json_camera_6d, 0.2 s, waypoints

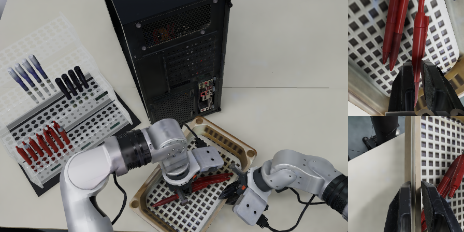R 113 183 785, -59 49 64, -73 -66 -17, 9. L 24 165 780, 16 58 80, 39 70 -59, 9. Camera 868, -7 -45 -89
{"right": {"position": [0.113, 0.183, 0.785], "rotation": [-0.345, 0.566, -0.749, -0.728, -0.665, -0.167], "gripper": 0.009}, "left": {"position": [0.024, 0.165, 0.780], "rotation": [0.905, -0.410, 0.113, 0.392, 0.705, -0.591], "gripper": 0.009}}

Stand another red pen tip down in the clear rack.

{"right": {"position": [0.115, 0.185, 0.787], "rotation": [-0.353, 0.563, -0.748, -0.732, -0.664, -0.154], "gripper": 0.000}, "left": {"position": [0.026, 0.162, 0.775], "rotation": [0.900, -0.425, 0.102, 0.397, 0.698, -0.596], "gripper": 0.000}}
